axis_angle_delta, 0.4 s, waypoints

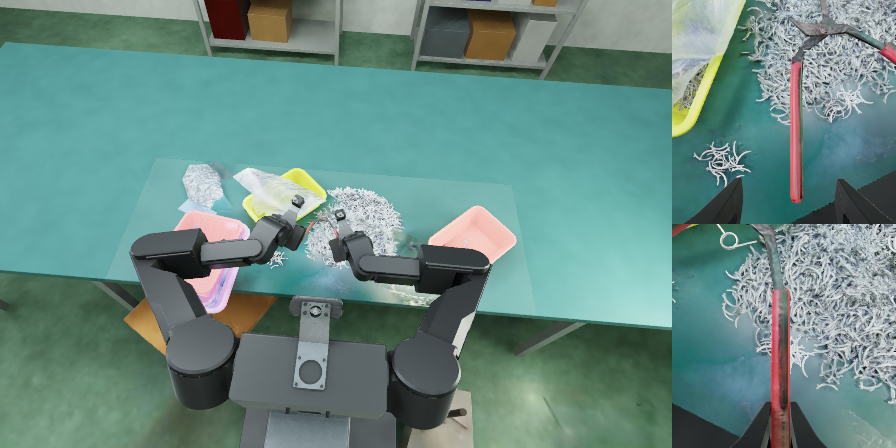R 416 -38 203, 47 22 -85, 42 -91 0, 9. L 418 101 255, 49 -24 -84, -45 -90 -1, 45. Camera -134 -37 1229, 52 2 -85, 8 -100 2

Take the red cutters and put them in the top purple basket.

right position: 0.0 -0.1 0.0; rotation: -0.07 0.12 0.99 0.3; gripper: 0.0
left position: 1.9 -1.6 -5.3; rotation: 0.24 0.96 0.17 1.1; gripper: 4.5
